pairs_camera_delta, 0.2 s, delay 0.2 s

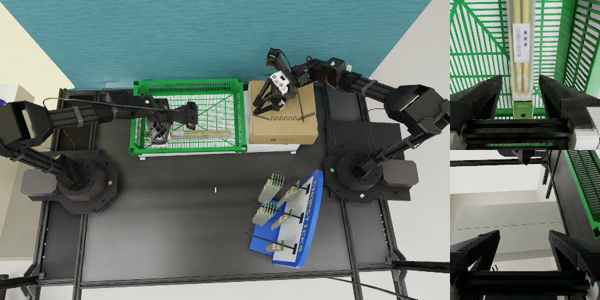R 90 -124 870, -83 55 -6, 11 27 96, 56. L -197 -57 1003, 0 33 95, 2 95 -33, 41. Camera 1032, 0 -33 -95

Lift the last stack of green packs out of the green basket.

R: grip=+1 | L: position x=+2 y=+6 z=+12 rotation rx=+0.0 ry=+0.1 rz=+0.2 grip=+1
